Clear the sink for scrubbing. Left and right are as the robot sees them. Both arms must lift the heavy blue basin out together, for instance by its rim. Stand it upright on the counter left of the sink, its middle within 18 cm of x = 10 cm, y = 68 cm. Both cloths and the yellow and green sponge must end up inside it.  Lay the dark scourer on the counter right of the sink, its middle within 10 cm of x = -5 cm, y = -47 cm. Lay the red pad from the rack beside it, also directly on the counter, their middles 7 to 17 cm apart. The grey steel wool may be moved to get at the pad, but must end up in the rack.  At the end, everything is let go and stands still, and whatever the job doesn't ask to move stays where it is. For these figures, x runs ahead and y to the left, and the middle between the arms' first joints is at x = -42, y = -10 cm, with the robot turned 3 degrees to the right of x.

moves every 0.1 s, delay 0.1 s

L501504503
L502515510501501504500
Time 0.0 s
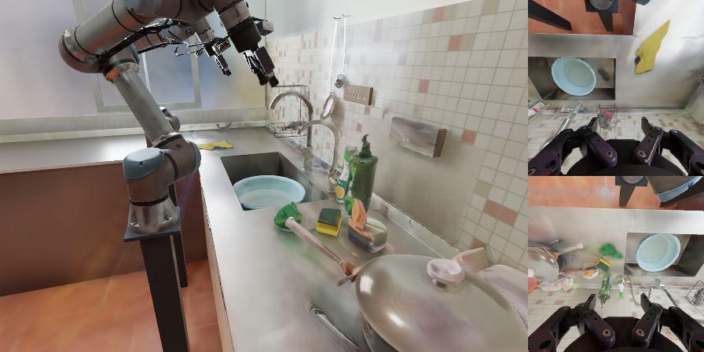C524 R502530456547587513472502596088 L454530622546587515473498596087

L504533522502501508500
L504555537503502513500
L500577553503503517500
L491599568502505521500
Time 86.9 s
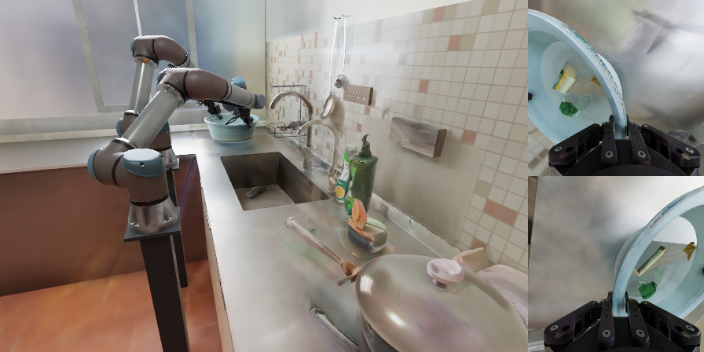C524 R473607677511586549441466573024 L423607738551586502441534573024

R501507500 L501507500
R501507500 L501507500
R501507500 L501507500
R501507500 L501507499
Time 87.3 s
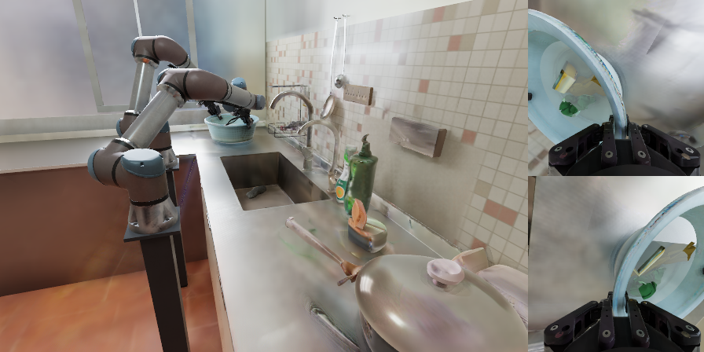C524 R472608677511586549441466573024 L423608738551586502441534573024

R501506500 L501506499
R501505500 L501505499
R501504500 L501504499
R501503500 L501503499
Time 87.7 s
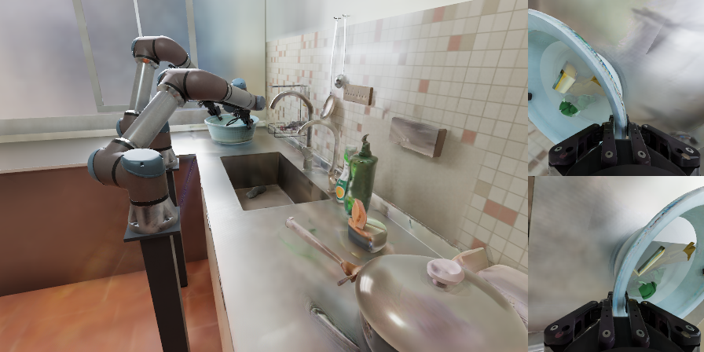C524 R472609677511586549441466573024 L423609738551586502441534573024

R501503500 L501503499
R501502500 L501502500
hold
hold
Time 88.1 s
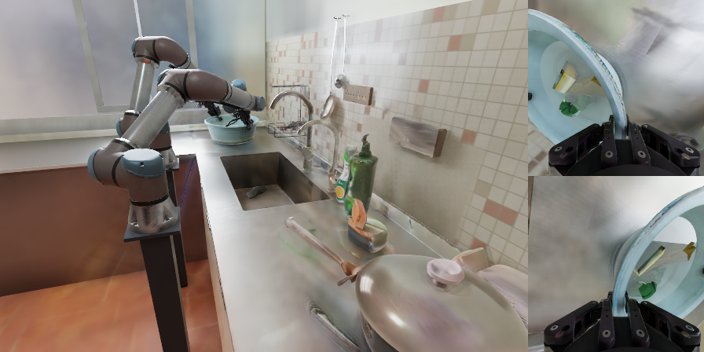C524 R473609677511586549441466573024 L423610738551586502440534573024

hold
hold
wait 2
R499500500500499500540 L500499500500500500540
R499500500500499500540 L500499500500499500540
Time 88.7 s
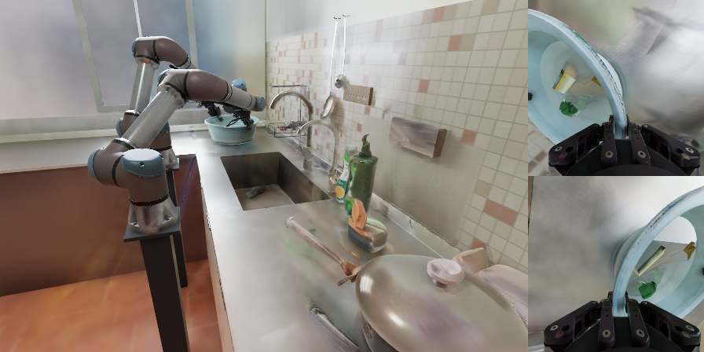C524 R473609677512586549441466573024 L423610738551586502441534573024

R499500500500499500540 L500499500500499500540
R499500500500499500540 L499499500500499500540
R500501499500500500540 L498502499499500500540
R500501499500500500538 L498503499499500501538
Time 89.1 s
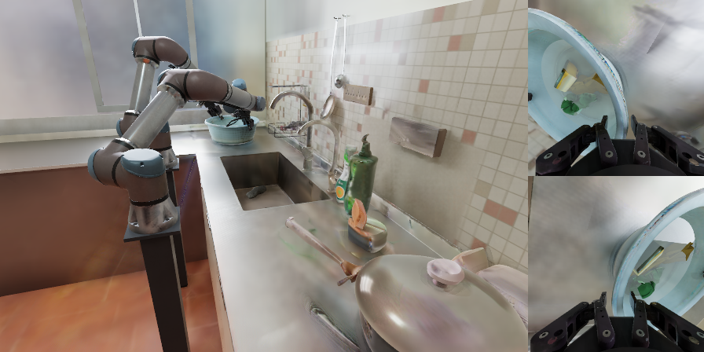C524 R473609678511586550440466572063 L423609738552586502440534573064

R500502499500500500524 L498503499499500501524
R500502499500500500523 L498503499499500500524
R500501500500500500513 L498502500500500500514
hold
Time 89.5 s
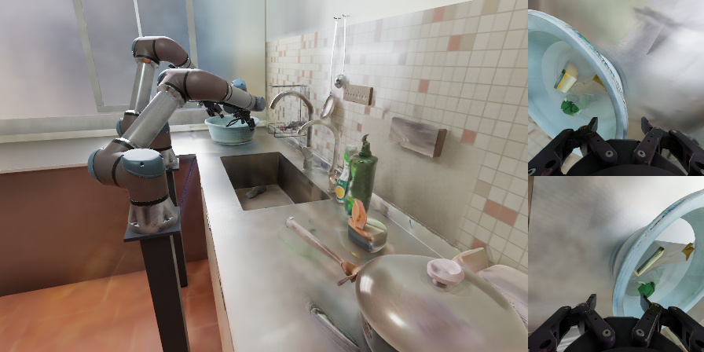C524 R473609677511586550440466572087 L423609738551586502440534572088

hold
hold
hold
hold
hold
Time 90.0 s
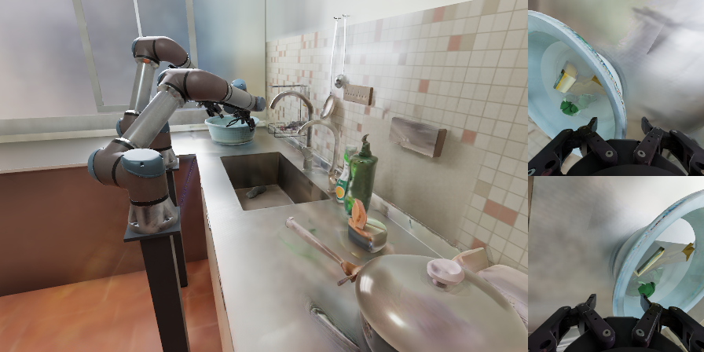C524 R473609678511586550440466572087 L423610738551586502440534573088

hold
R500495500 L501494499
R500489499 L501488500
R500484499 L501482500
R500478499 L501476500
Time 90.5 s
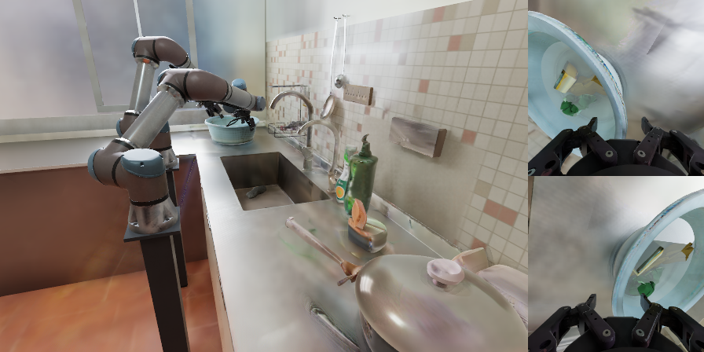C524 R473608678511586550440466572087 L423609738551586501440534572088

R500477500 L501476501
R500476500 L501475501
R500476500 L501475501
R500475500 L501474501
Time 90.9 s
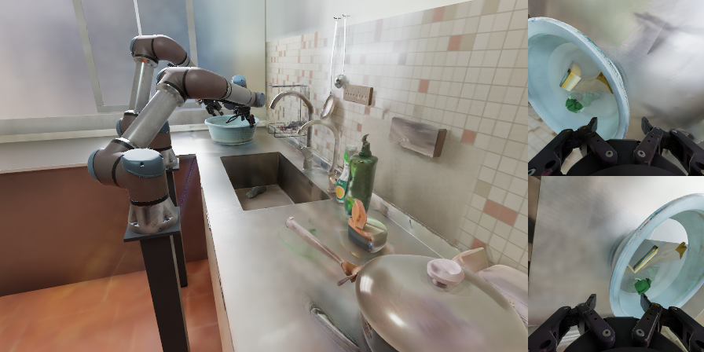C524 R473603678511586550440466572087 L423604738551586502440534572088

R500474500 L501473500
R500476500 L501475500
R500482500 L501480500
R500488500 L501486501
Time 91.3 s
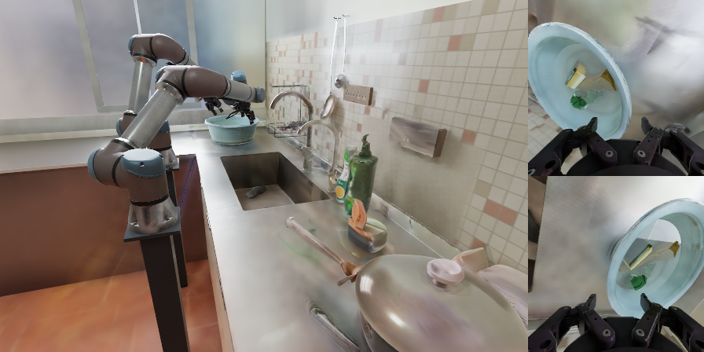C524 R473597678511586550440466572087 L423598738551586502440534572088

R500493500 L501491501
R500496500 L500494501
R500497500 L500496501
L500496501
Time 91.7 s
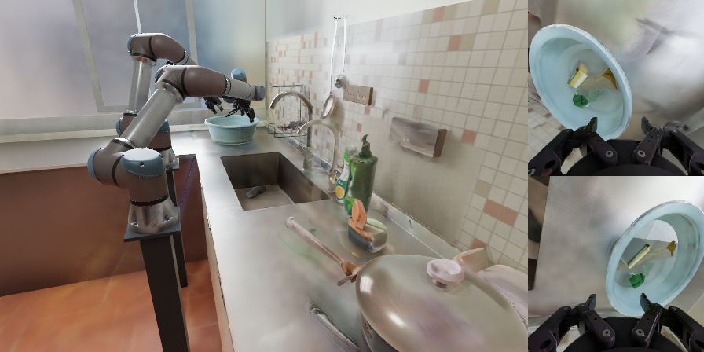C524 R473596678511586550440466572087 L423597738551586502440534572088

L500497501
L500498500
hold
hold
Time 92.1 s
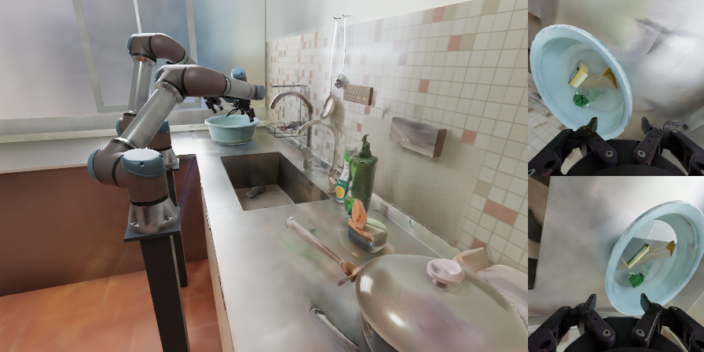C524 R473595678511586550440466572087 L423596738551586502440534573088

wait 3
R501503495499500500500
R504506482496499499500
R508511461491497499500
R511516436486494498500
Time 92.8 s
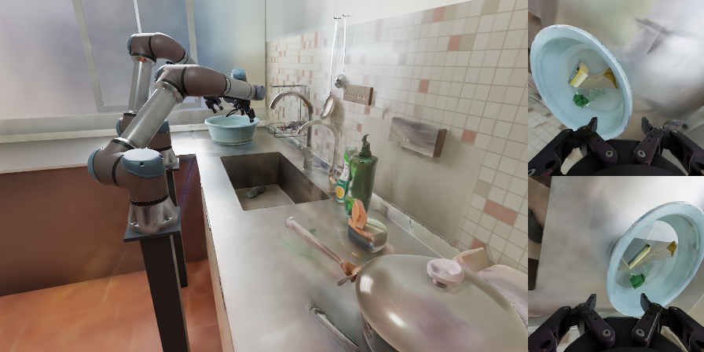C524 R473596675511587549440467573087 L423596738551586502440534573088

R512522410480492498500
R510526385476489498500
R505530365473487499500
R501523390479489500500
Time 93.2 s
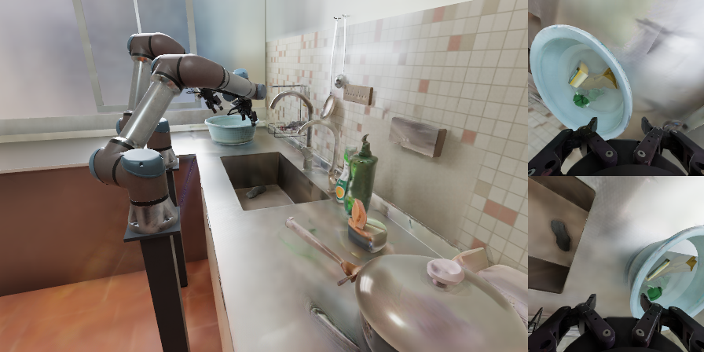C524 R476602653510593534434480573087 L423596738551586502440534573088

R495525381478488501500
R489525376478488503500
R489520401483490503500
R485520394482490504500
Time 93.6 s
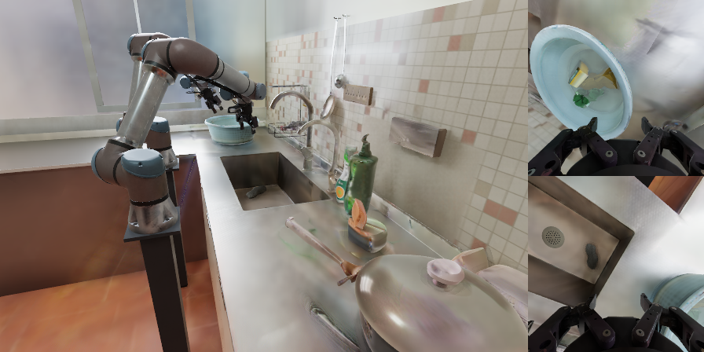C524 R474608625506598517427492568087 L423596738551586502440534573088

R481519397483490504500
R480518402484490504500
R482514419487492504500
R487510444491494503500
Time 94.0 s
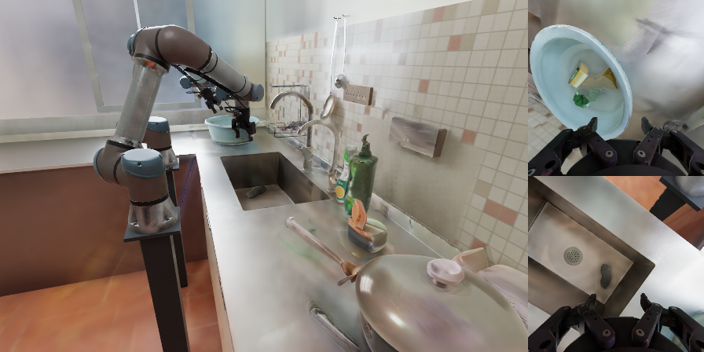C524 R470612601502600504422499563087 L423596738551586502440534573088

R492506466495497502500
R496503482497498501500
R498502491
R499501495
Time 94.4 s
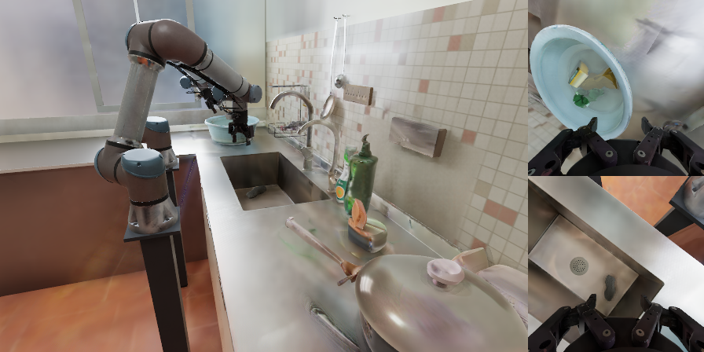C524 R468613594500600500421500561087 L423596738551586502440534573088

R499500498
hold
hold
hold
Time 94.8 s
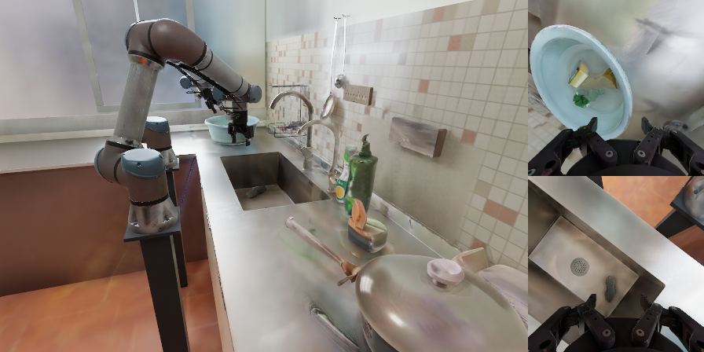C524 R468613593500600500420500560087 L423596738551586502440534573088

hold
R505512504
R518544512500502500500
R533588520500504500500
R546634523500506500500
R539617519500506500500
R539636513500506500500
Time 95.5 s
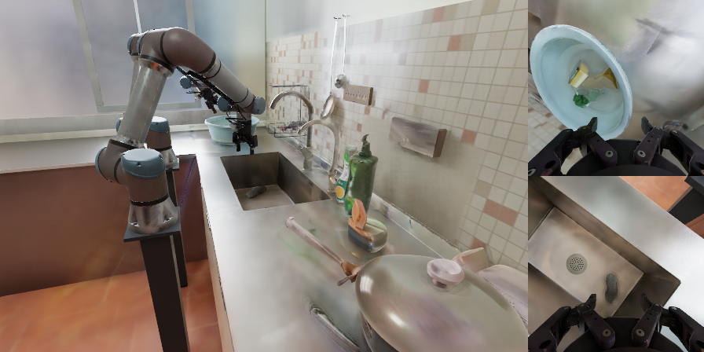C524 R475635597500600500422500563087 L423596738551586502440534573088

R527601507500505500500
R525607502500505500500
R520592499500504500500
R514569498500503500500
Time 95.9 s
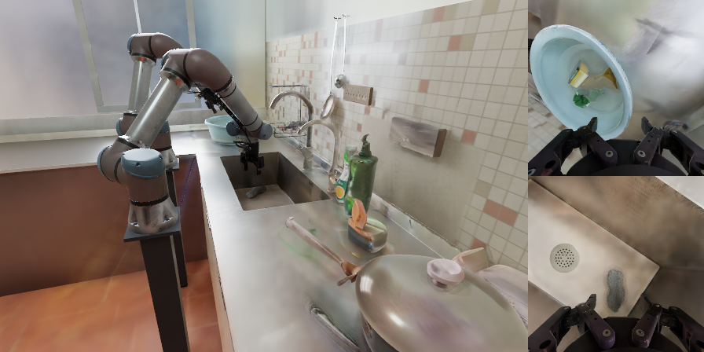C524 R482661599500600500425500566087 L423596738551586502440534573088

R509546498
R505526499
R503514499
R501506500
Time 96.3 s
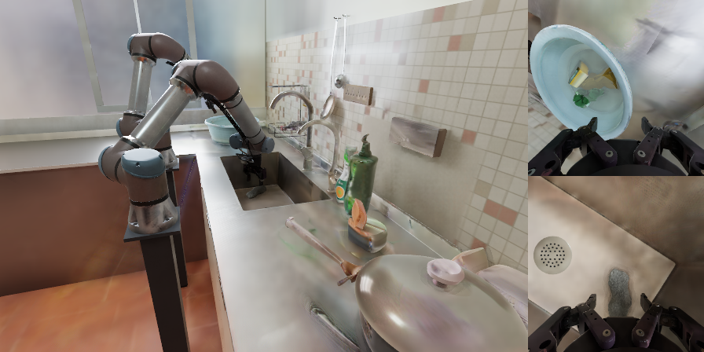C524 R484672599500600499426500567087 L423596738551586502440534573088

hold
R500497500
R499495500
R499495500
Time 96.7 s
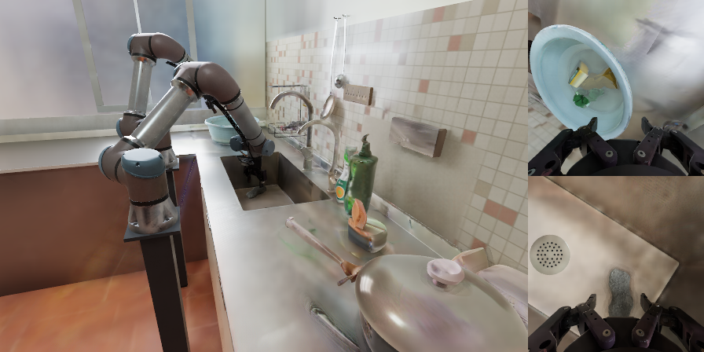C524 R485673598500600499426500567087 L423596738551586502440534573088

R499495500
R499496500
R499498500
hold
hold
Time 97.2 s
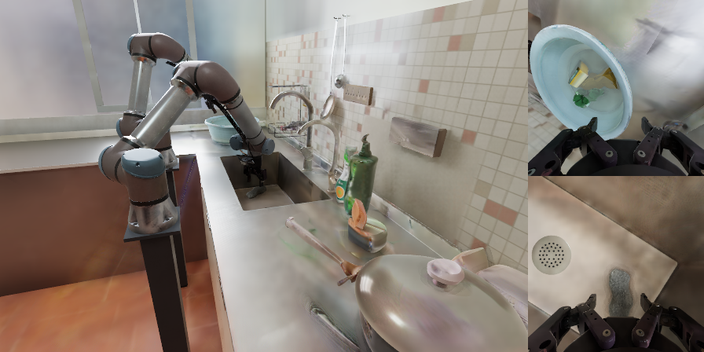C524 R485672598500600500426500567087 L423596738551586502440534573088

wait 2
R500507500
R499513501
R499519501
R499523501
R500522501
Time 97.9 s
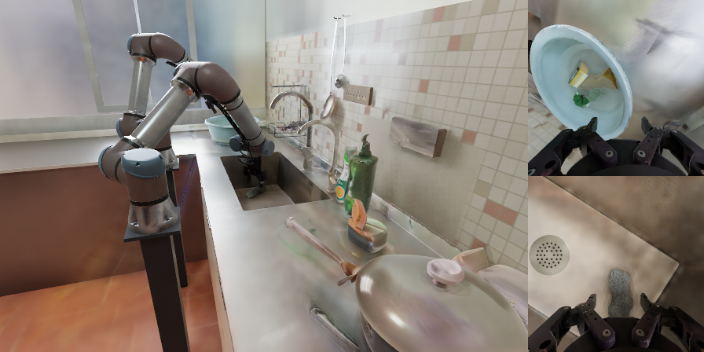C524 R484675599500600499426500567087 L423596738551586502440534573088

R500523501
R500524501
R499524501
R499524502
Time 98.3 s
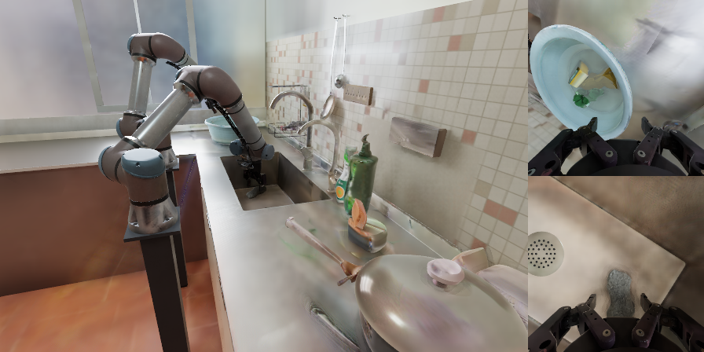C524 R484680599500600499426500567087 L423596738551586502440534573088

R499523501
R500518501
R500512501501500500488
R500507501501500500488
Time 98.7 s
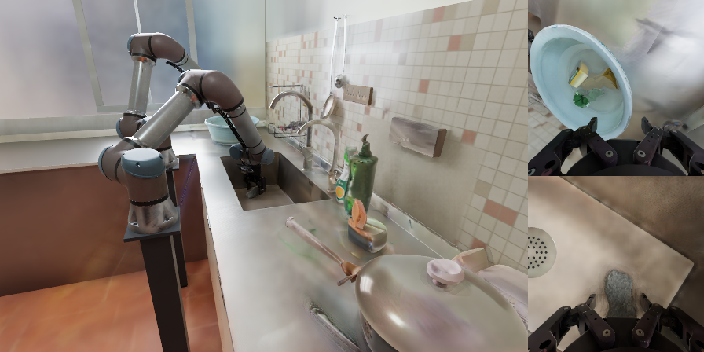C524 R484685599500600499426500567087 L423596738551586502440534573088

R501503501500500500476
R500501500500500500477
R500500500500500500478
R500499500500500500478
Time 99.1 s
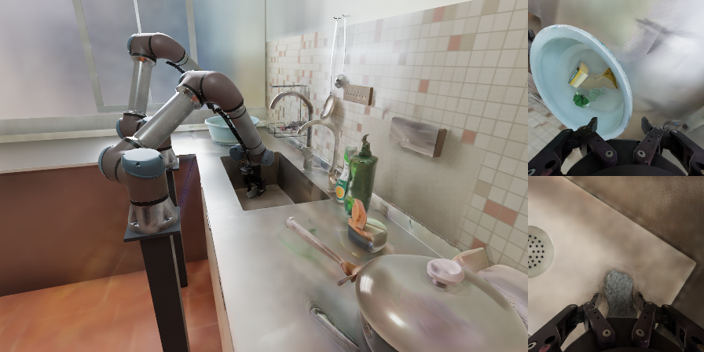C524 R484685599500600500426500567064 L423596738551586502440534573088

R501499500500500500460
R501499500500500500460
R501499500500500500460
R501498500500500500460
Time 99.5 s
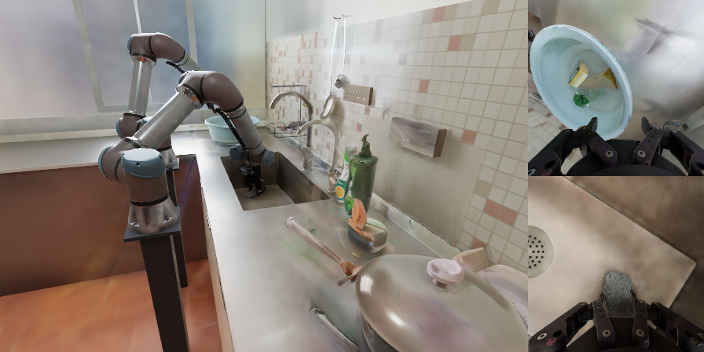C524 R484685599500600500426500567045 L423596738551586502440534573088

R501498500500500500460
R501499500500500500460
R501493498500500500460
R502488497
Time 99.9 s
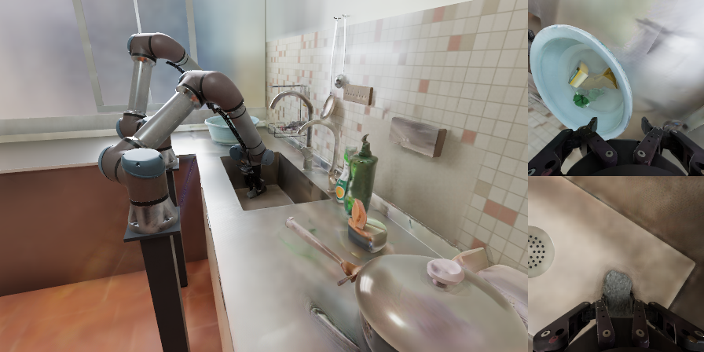C524 R484685599500600500426500567045 L423596738551586502440534573088

R502483495
R502480493
R502478493
R502477492
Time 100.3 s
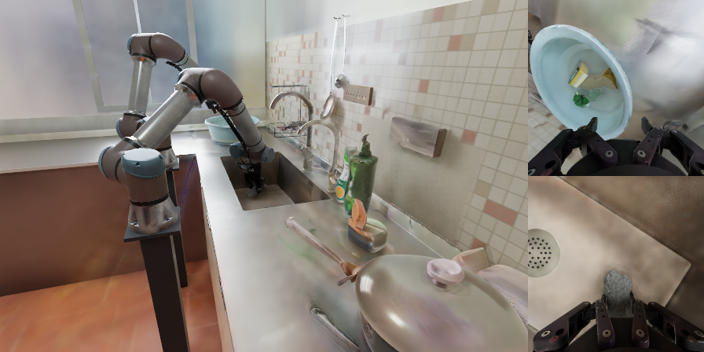C524 R484681598500600500426500567045 L423596738551586502440534573088

R501483494
R501488496
R501494497
R500497498
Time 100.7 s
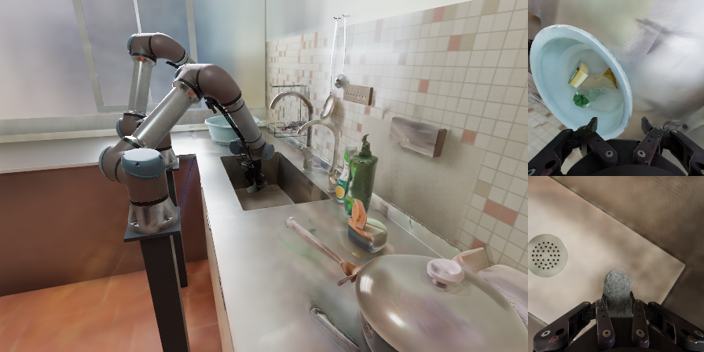C524 R484676597500600500426500567044 L423596738551586502440534573088

hold
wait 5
R503494495500502500490
R507476481500506500490
R513452460500512500490
